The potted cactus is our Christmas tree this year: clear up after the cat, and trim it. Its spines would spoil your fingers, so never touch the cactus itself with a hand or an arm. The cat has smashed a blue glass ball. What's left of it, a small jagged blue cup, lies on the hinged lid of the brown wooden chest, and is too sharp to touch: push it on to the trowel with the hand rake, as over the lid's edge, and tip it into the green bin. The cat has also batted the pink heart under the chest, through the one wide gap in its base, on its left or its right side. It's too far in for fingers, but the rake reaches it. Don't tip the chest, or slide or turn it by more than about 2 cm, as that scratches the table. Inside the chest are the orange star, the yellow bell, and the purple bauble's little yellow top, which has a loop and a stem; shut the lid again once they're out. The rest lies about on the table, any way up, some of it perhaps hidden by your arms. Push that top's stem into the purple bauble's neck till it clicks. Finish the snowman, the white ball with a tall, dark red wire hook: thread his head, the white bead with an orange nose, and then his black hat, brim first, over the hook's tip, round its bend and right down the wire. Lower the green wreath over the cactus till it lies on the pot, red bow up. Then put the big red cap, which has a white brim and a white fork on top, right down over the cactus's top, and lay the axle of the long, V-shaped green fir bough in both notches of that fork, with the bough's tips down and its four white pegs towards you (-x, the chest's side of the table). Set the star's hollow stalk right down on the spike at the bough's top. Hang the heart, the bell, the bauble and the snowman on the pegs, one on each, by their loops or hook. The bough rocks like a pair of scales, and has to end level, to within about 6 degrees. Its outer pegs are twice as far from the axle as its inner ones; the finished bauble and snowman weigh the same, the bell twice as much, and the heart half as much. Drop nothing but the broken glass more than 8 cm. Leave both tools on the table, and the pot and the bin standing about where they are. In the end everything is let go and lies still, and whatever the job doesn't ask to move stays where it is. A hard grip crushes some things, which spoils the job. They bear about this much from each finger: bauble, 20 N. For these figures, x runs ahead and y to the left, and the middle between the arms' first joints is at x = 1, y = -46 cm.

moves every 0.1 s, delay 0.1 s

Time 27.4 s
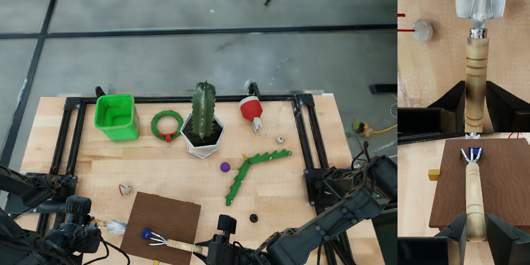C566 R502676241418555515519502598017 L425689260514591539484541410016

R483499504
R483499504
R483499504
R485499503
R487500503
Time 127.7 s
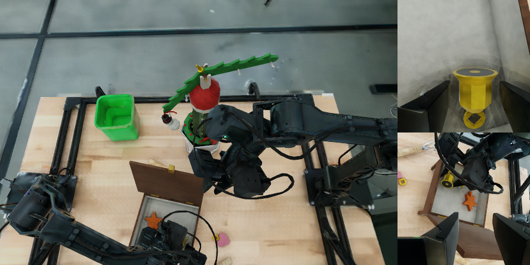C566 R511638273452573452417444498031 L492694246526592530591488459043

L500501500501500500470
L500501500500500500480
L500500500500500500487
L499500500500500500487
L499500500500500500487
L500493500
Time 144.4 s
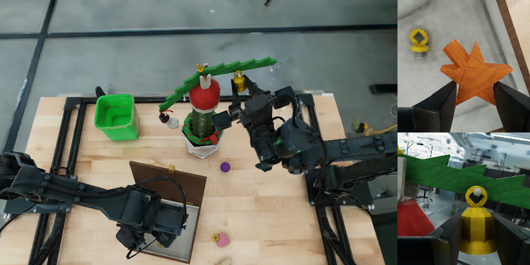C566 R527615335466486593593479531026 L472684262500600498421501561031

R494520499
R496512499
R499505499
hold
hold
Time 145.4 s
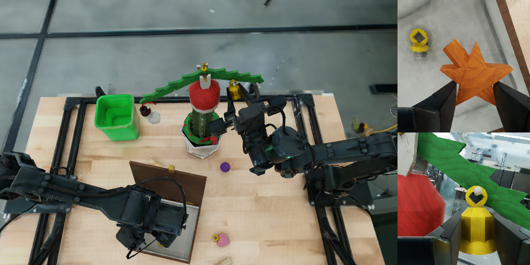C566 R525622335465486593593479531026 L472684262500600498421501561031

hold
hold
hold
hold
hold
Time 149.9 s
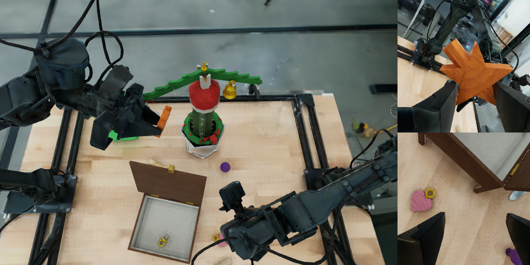C566 R524675259456590507456472585056 L487606299594522474492439421031

R503537473493502472500 L506486517475483501490
R503537476494503474500 L506486516475483499490
R503532483496503482500 L506487516476483497490
R503527489498503489500 L507489517476482497490
R502514494499501495500 L506488516476483495490
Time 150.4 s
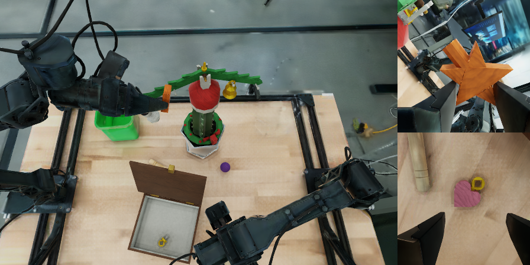C566 R526692248496600500453498588056 L489599308599513497510412454031

R500504498 L506487516475483494490
L506489515475484493490
L506488514475484492490
L506488512476485490490
L506488511475486489490
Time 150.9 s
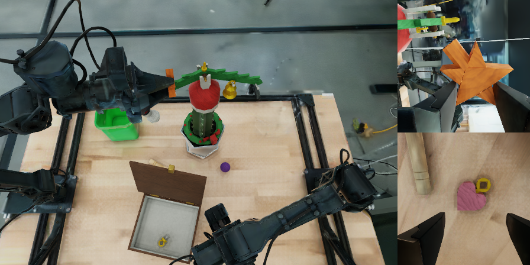C566 R526694247498600500454499589056 L492593315597505522506400496031

L506489510475486489490
L505488509475487489490
L505488508475487488490
L505488507476487487490
L506489507476487487490
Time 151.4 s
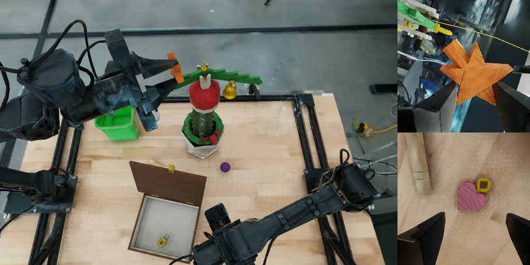C566 R527694247498600500454499589056 L495588320589499545481408536031

L506489507476487487490
L506491507477488487490
L507492506479489488490
L506497505485491491490
L506501505490492494490
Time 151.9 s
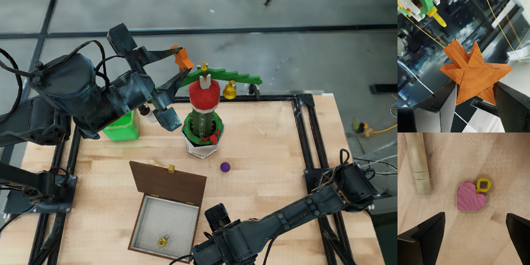C566 R527694247498600500454499589056 L499583323577500564453434558031

L503502503495496497490
hold
hold
hold
hold
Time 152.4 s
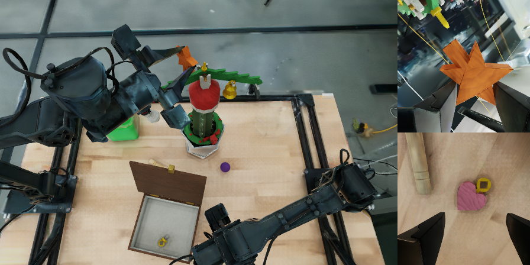C566 R527694247498600500454499589056 L500584324574502568447440559031

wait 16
R500509499499500499500 L507497507500499501490
R500519500 L514493514
R500524499 L520495520500499501490
R500523499 L525502520501500502490
R500520500 L517506513
R500517500 L509510505
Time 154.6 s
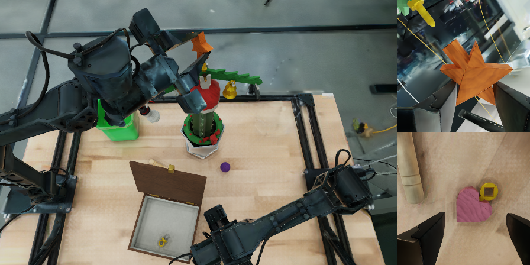C566 R526703247499600499454501589056 L507583332573503568447439559031

R501513500 L503510501
R500509500 L501508500
R500505500 L500507500
R501503500 L500506499
R501500500500500499469 L500507500
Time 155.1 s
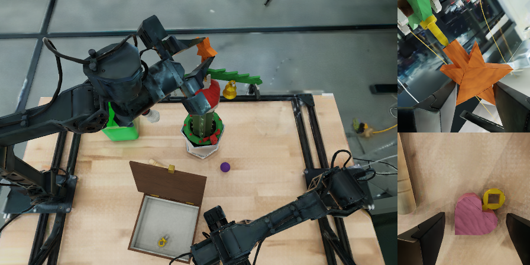C566 R526708247499600499454501589056 L509588333573503568448438559031

R501500500500500499469 L500510501
R500500500500500500480 L500509500
R500500499500500500489 L500510500
R501500500500501500489 L500506500
R501500500500500500489 L500502500
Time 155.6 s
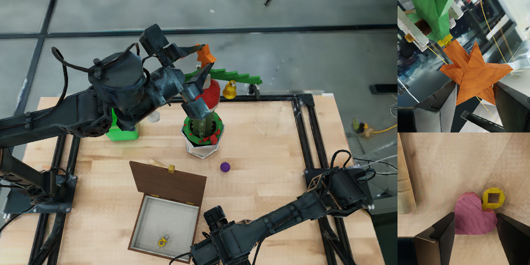C566 R527708247500600499454501589037 L509592333573503568448438559031

R500493501
R500487500
R500480499
R500477500
R500479500
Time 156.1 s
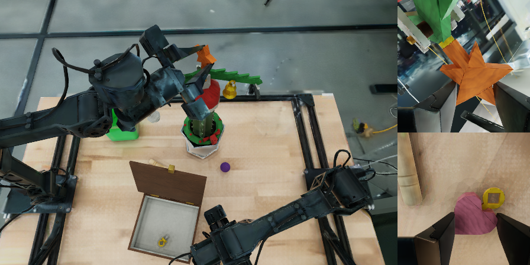C566 R527703247500600499454501589037 L509592333573503568448438559031

R500482500
R500491500
R500496499
R501499499
hold
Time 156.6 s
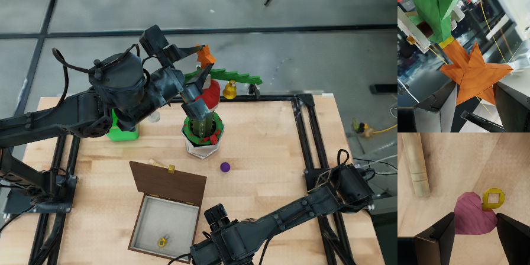C566 R527697247500600499454501589037 L509592333573503568448438559031

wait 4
R503489506501500503490 L500500499500500501514
R505476511503501507490 L499500500500500501507
R510470525507502515490 L498501499499500500515
R514471537511503520490 L496499498500500500509
R514473547512504524490 L490499491500500500507
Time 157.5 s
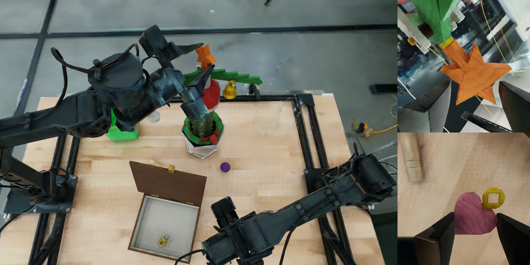C566 R530688254486599505456490589037 L509592333573504568448438559044

R513473552512504525490 L485499487
R508471548509506523490 L477501481
R503468541507507520490 L472501476
R495459531501511516490 L475502477501501504500
R490452524496514514490 L481504481503503508500
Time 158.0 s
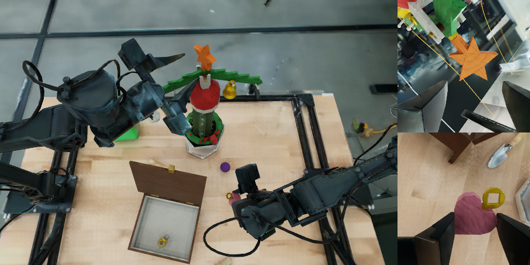C566 R532672276451585521474463589037 L499592323573504568448438559048

R494455525495517511490 L484513480506508516500
R501463530497520508490 L486520475508512521500
R511471539502524505490 L487525472510514524500
R519475547505527503490 L489527472510515524500
R524480551508528500490 L491529472510516524500
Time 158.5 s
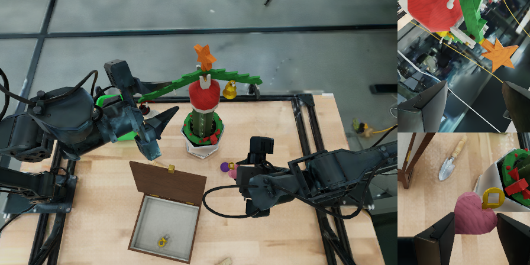C566 R532653292448577537511463592037 L492600311580521556481420557048

R526481551510527499490 L491529473510517524500
R529477548514525500490 L491529472510518523496
R531472546517524502490 L491530472510519522500
R528466538519519504490 L491531472510519522500
R525462531519515507490 L491531473509519521500
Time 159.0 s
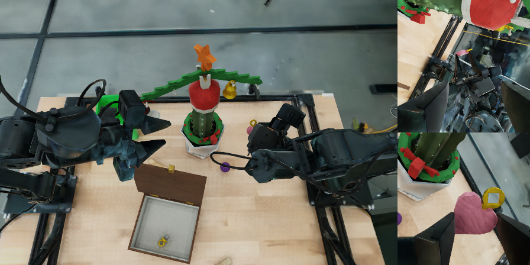C566 R545641316470563571549446568037 L488614297581547535531415543045

R513467522515511506490 L492532472508520521500
R502474516511508504490 L493533471508522521500
R489485512506505501490 L492534472507522521500
R484494511504503499490 L492534472507522520500
R488498506 L493535471506523519500
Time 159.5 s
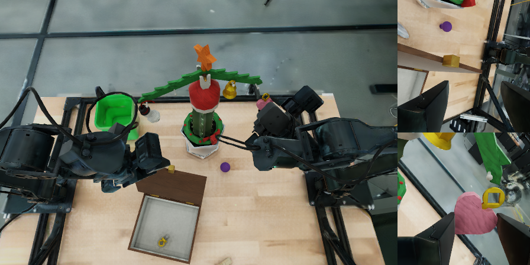C566 R546629326478545586562438548037 L484631283568572514571431514045

R496499502 L493535471505523519500
L493538471504523519500
L492538471503524519500
L493539469502525519500
L493540469501524518500
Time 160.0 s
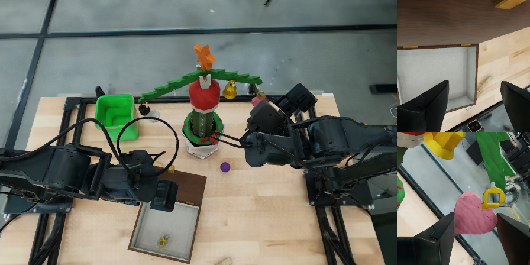C566 R544628327479544587562437547037 L481649268543590496588458478045

L494543469500524518500
L494545468499525518500
L495546469498523517500
L497546471497520515500
L499536479498513510500
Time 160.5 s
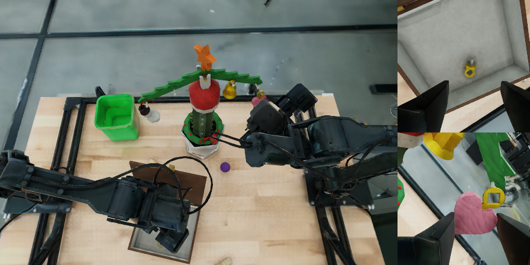C566 R544628327479544587562437547037 L479672253509598482580482443045

L500527486499508506500
L500513494500504502500
L500505499
hold
hold
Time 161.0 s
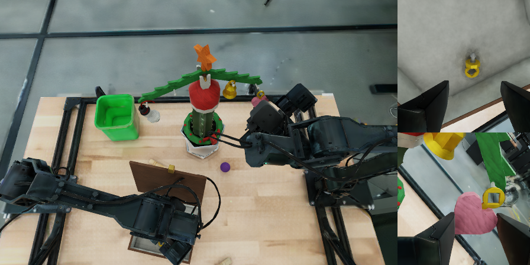C566 R544628327479544587562437547037 L479681248499598480575487436045

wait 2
R499502503499500500504 L500512497
R499502507 L500524494
R499502508498501500500 L500529493
R500502508 L500526494
R499501504 L499519496
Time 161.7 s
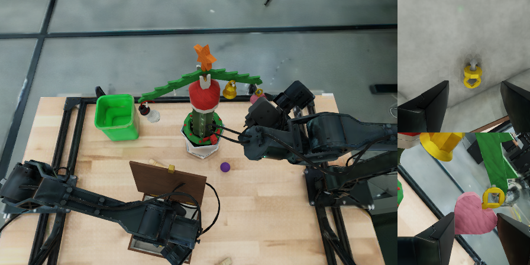C566 R544629330480546587562438548037 L479690246499598480575487435045

L500513497
L500507499
L500503500
L500500500500500500494
L500500500500500500494
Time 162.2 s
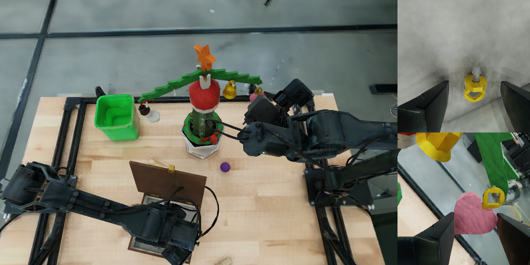C566 R544629330480546586562438548038 L479694245499598480575487435044

L501500500500500500488
L500499500500500500488
L500499500500500500488
L499500500500500500488
L500500500500500500488
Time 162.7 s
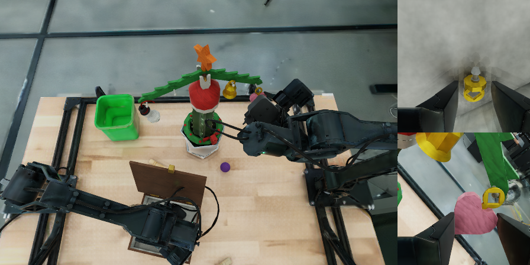C566 R544629330480546586562438548038 L479694245499598480575487435026

L500499500500500500488
L500499500500500500489
L500499500500500500490
L500494500500500500494
L500488500500500500494
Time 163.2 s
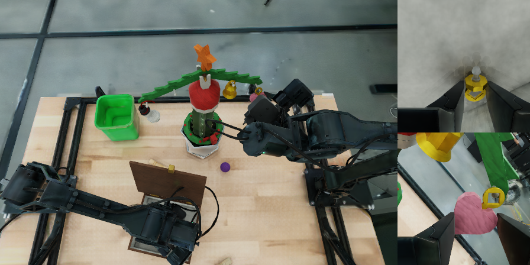C566 R544629330480546586562438548038 L479694245499598480575487435018

L500481501500500500494
L500477500500500500504
L500479500
L500482500
L499491500
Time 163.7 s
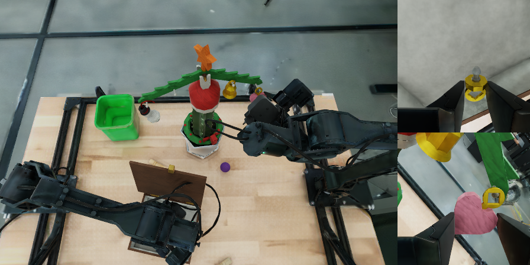C566 R544629330480546586562438548038 L479685245499598480575487435018

L500497501
hold
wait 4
R500500503
R501500505500501500500
R500500506
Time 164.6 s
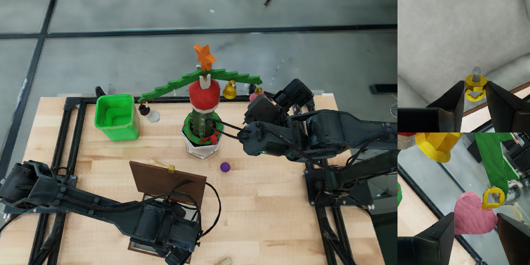C566 R544629331480546586563438547038 L479683245499598480575487435018

R499501505
R499501506
R498502506
R499503505
R499505504
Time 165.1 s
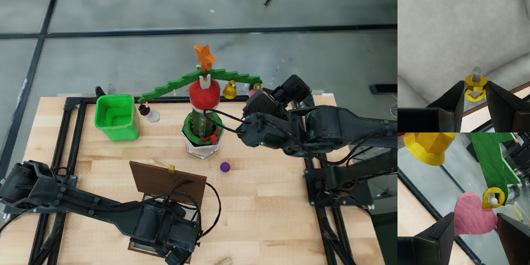C566 R543630334481546587563438547038 L479683245499598480575487435018

R495510500
R491514499
R489516498
R489516498
R494509498
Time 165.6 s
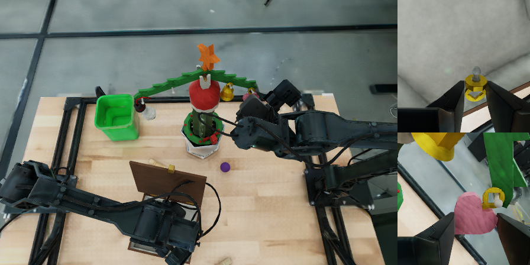C566 R540636334480546586563438547038 L479683245499598480575487435018

R498503499
hold
hold
hold
hold
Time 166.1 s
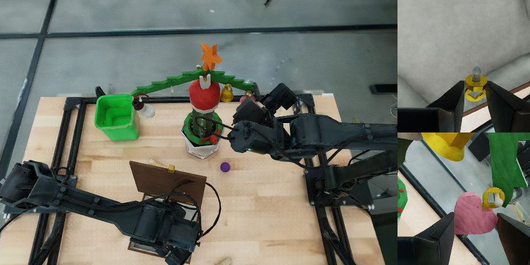C566 R539637333480546586563438547038 L479683245499598480575487435018

R500500500500500500514
R500498500500500501505
R500499498500500500512
R501498496500500500507
R502496490500500500506
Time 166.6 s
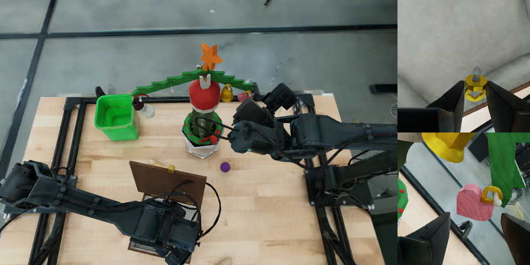C566 R539637333480546586563438547049 L479683245499598480575487435018

R503493484
R504491478
R505490476
R500497482499499502500
R495505488498498506500
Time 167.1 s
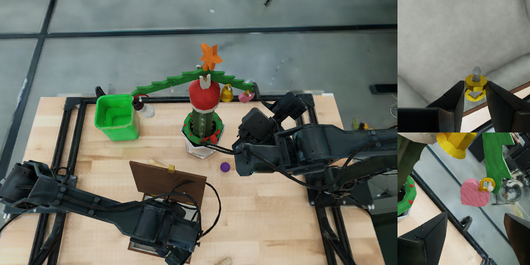C566 R541633324480546586563439548052 L479683245499598480575487435018

R492524487497495512500
R492538479496493519500
R493550473496492522500
R496553471496491523500
R497555471495491522505
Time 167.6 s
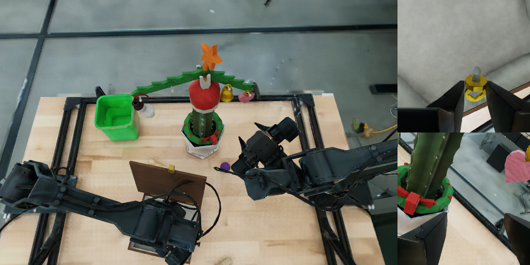C566 R538649314459543580571460558052 L479683245499598480575487435018

R498555472495492521505
R497556474496493520500
R496558477497493519500
R493555484497494515500
R491552491498495512500
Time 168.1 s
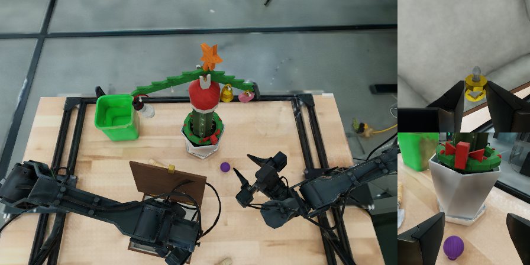C566 R537677301436531570571491570057 L479683245499598480575487435018

R491538499499497508500
R491527504499498504500
R494514504
R499506501
hold
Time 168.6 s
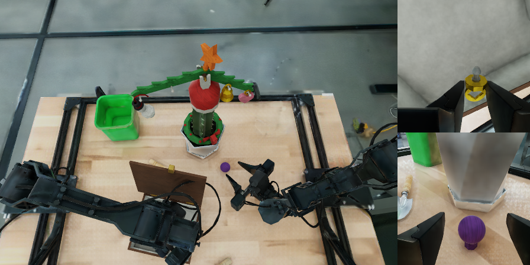C566 R533691301430526567569500572057 L479683245499598480575487435018

hold
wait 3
R495507504501502500500
R491514507501504500500
R489516509500504501500
R490516509
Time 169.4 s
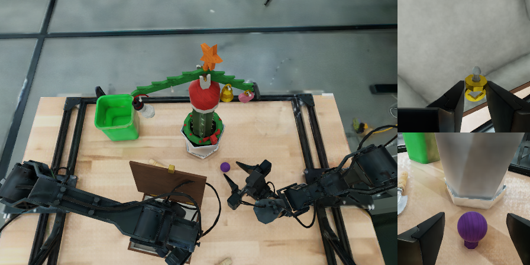C566 R531695302432525569571499570057 L479683245499598480575487435018

R492513509
R492510507
R494508506
R495507505
R497504503
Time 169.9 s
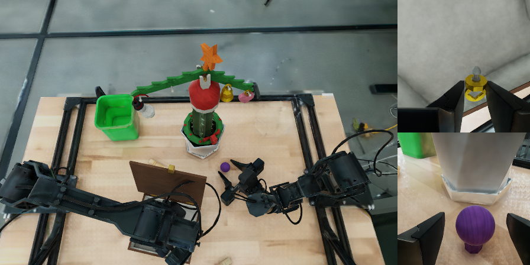C566 R528701306433525570572499569057 L479683245499598480575487435018

R499501501
R500499499500500501494
R500499499500500501494
R499499500500500500488
R500500500501500500488
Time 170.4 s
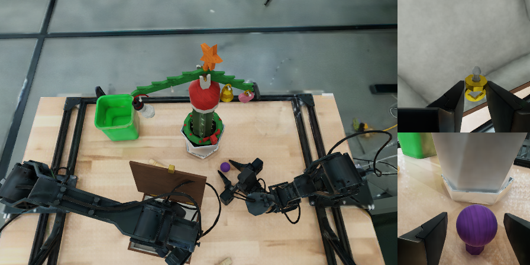C566 R527702306433525570572499569050 L479683245499598480575487435018

R500500500500500500488
R500500500500500500488
R500499501500501500490
R500499500500500500493
R500499500500500500494
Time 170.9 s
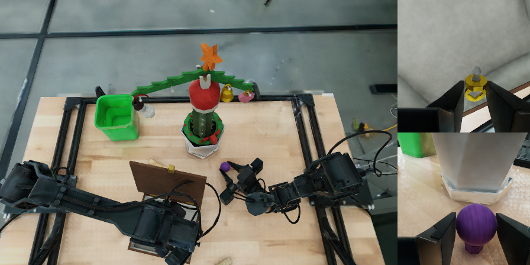C566 R527702306433525570572499569036 L479683245499598480575487435018

R500500500500500500494
R500493500500500500504
R500487500
R500481500
R500478500
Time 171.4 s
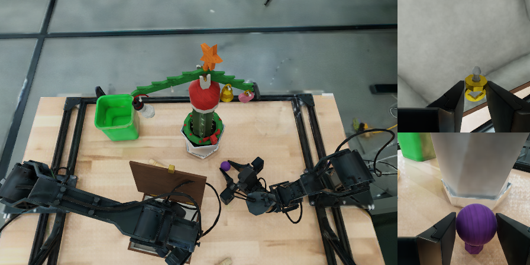C566 R527698306433525570572499569036 L479683245499598480575487435018

R500480499
R501483500
R500491500
R500497500
hold
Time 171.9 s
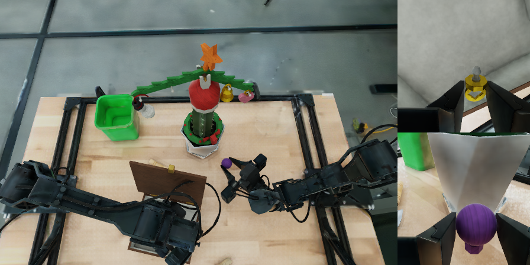C566 R527691306433525570572499569036 L479683245499598480575487435018

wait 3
R499492493497499505500 L491493498499502498500
R497483486494498509500 L482487497498503496500
R493476476488497515500 L485477502498505492500
R488474469484496520500 L492470508498507489500
R486475465482494522500 L502468509497505486500
